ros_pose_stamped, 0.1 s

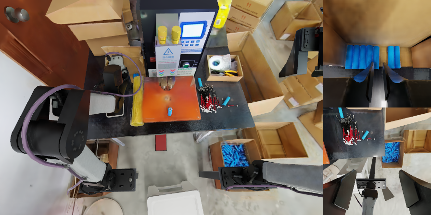R 271 -316 313, 47 0 -88, 0 -100 0, 87. L 441 226 34, 88 -2 -48, 4 -99 12, 18. Camera 28 70 642, 40 -1 -92, -2 -100 1
right_pose: {position: {x: 0.2712, y: -0.3158, z: 0.3133}, orientation: {x: 0.970, y: -0.001, z: 0.242, w: 0.001}}
right_gripper: {position: 0.0870}
left_pose: {position: {x: 0.4406, y: 0.2256, z: 0.0336}, orientation: {x: 0.859, y: 0.050, z: 0.507, w: 0.042}}
left_gripper: {position: 0.0181}

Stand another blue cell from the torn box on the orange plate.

right_pose: {position: {x: 0.2710, y: -0.3158, z: 0.3133}, orientation: {x: 0.970, y: -0.002, z: 0.242, w: 0.001}}
left_pose: {position: {x: 0.4448, y: 0.2183, z: 0.0249}, orientation: {x: 0.867, y: 0.044, z: 0.495, w: 0.045}}
left_gripper: {position: 0.0179}
